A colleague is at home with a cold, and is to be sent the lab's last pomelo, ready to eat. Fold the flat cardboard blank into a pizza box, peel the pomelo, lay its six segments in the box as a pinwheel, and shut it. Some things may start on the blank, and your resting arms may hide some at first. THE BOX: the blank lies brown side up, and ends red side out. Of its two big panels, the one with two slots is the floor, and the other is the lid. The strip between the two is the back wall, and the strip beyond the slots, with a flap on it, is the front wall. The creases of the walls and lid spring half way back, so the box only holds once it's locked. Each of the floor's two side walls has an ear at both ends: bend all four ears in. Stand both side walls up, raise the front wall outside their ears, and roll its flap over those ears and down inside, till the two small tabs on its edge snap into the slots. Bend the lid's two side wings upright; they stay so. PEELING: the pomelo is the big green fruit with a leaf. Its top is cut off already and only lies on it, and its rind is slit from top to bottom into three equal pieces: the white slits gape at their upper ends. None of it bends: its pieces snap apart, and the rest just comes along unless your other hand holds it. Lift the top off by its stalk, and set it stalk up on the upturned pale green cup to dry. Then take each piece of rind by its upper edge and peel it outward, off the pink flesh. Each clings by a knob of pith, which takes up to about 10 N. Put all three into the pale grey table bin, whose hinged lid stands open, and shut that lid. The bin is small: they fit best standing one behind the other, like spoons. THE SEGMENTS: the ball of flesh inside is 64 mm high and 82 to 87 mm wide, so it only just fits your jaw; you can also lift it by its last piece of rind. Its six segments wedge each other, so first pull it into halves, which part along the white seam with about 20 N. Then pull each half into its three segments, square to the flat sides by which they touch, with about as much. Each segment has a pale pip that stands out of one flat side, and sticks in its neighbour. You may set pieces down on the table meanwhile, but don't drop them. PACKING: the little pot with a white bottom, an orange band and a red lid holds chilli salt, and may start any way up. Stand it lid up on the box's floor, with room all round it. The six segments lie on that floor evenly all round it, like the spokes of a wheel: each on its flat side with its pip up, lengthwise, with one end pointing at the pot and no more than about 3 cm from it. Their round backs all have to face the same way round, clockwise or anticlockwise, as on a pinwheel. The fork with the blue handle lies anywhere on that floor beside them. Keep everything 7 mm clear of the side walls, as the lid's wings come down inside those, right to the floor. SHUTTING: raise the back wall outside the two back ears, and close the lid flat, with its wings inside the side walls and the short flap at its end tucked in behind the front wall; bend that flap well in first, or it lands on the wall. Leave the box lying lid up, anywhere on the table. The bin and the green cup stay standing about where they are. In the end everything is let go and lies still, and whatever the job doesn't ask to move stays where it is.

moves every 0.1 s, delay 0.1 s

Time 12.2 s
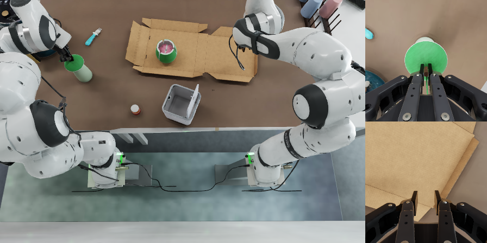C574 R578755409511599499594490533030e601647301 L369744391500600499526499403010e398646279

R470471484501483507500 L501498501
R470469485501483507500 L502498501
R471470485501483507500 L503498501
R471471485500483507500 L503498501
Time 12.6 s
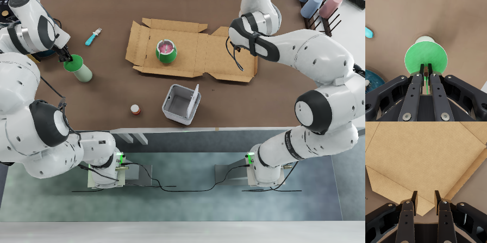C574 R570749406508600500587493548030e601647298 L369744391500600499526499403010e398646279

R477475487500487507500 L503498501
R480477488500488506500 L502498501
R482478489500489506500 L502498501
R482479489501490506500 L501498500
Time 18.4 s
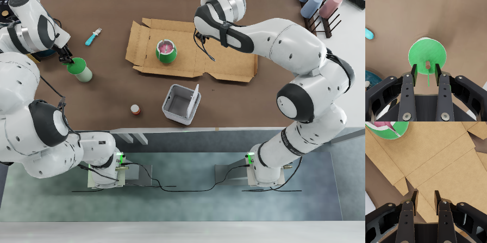C574 R525738411498600500568501573030e590651310 L369742391501600499526499403035e398646279

R475505515499503497500 L527477506502500495500
R476505515499503497500 L532484507502499494500
R475506515500503497500 L538493509502499493493
R475507515500503497500 L541501510502499492493
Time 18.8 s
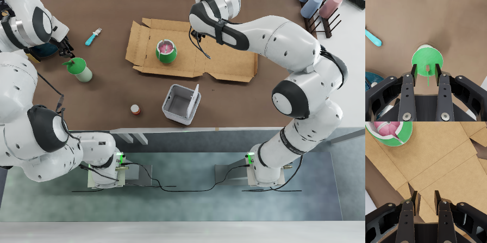C574 R520738413497600500568502574030e587653314 L378733393507600502526500403035e398646276

R475507515500503496500 L544507510502499491493
R479507513500503496500 L533508508502499494500
R479506514500503496500 L533511509502498494500
R479507515500503496500 L536513511503498493500
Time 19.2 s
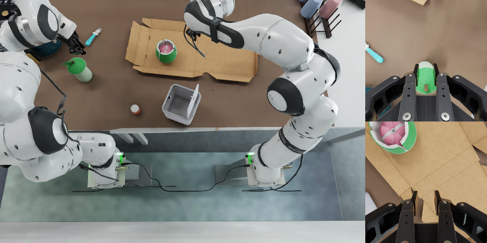C574 R515738415497600500567503574030e585655317 L390733395516599504526499403028e397646276

R477506515500503496500 L542515513504498492500
R480507514500503496500 L532515511503498494500
R480507514501503496500 L533516511503498494492
R479507515501503496500 L535516513503498493492
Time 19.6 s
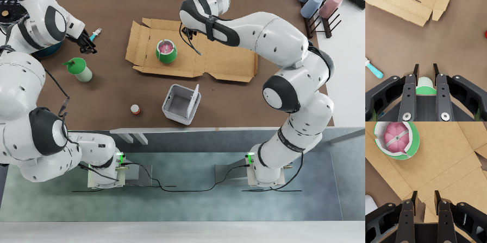C574 R511738416496600499567503574030e583657319 L401734398524597506527499404028e397646276

R477507515501503495500 L541517515503498492493
R481507514501503495500 L532516513503498495500
R480508515501503495500 L532517513503498495496
R480508515501503495500 L535516514503498494500
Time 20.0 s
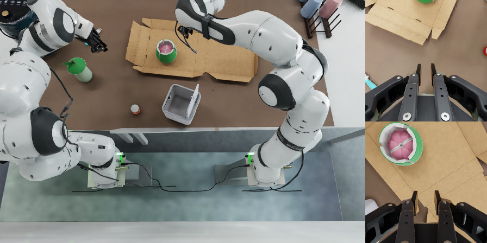C574 R506738418496600499567504574030e580660323 L414736401534594510528500404020e397646278

R478508516501503495500 L540517514503498492500
R481508515502503495500 L531516512502499494500
R480508515502503495500 L531517513503499494500
R480509515502503494500 L534517514503499494500
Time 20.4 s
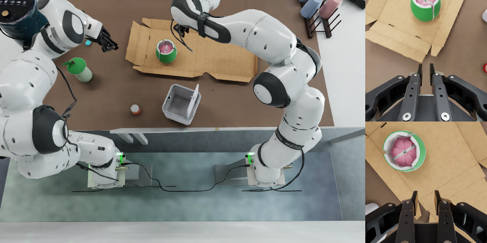C574 R502738419495600498567505574030e577662325 L424737403541590512529499404016e397646280

R479508515502503494500 L539518515504499493500
R482508515502503494500 L530517512504500495500
R482511515502503495500 L531518513504500495491
R482513515502503495500 L532518513504500494491
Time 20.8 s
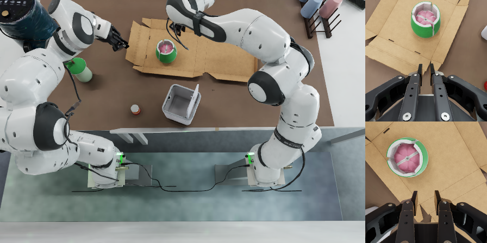C574 R497738421496600498567505575030e574666328 L437739406550586515531498405015e398646283

R481515515502503495500 L538519515505500493493
R483514513502503495500 L529518512504500495500
R482515512502503494500 L530519513504500495496
R482516512503503494500 L532519514504500495500
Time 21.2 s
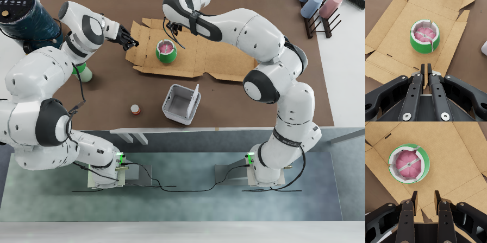C574 R493739423495600497566505575030e571669331 L449741409557580517532498405007e399646287

R481517513503503494500 L537519515505500494500
R484516512503503495500 L529518514504500496500
R485518511502503495500 L530521515504500496500
R486520511502503495500 L532522518504500496500
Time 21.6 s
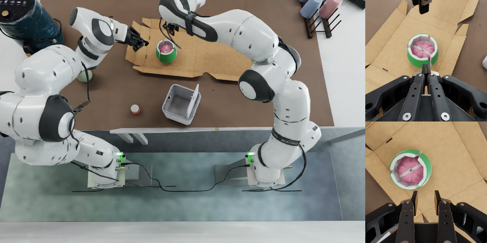C574 R490742424496600498566505575030e569673333 L459743411563575520532498405003e401646291

R486521511502503495500 L533523519504500496490
R487525509503503495500 L530530519503500498497
R489527508503503494500 L525533518
R491528507503502495500 L519534517
